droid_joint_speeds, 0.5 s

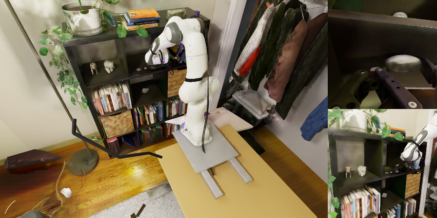R joints 5 21 -2 -125 8 178 -11, 674 32 372, 49 5 -87, -9 100 0, 55. Camera -646 505 1211, 65 -29 -70, -40 -92 0

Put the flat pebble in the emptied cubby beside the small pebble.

[0.01, 0.00, 0.00, -0.01, 0.02, 0.01, -0.01, 0.84]
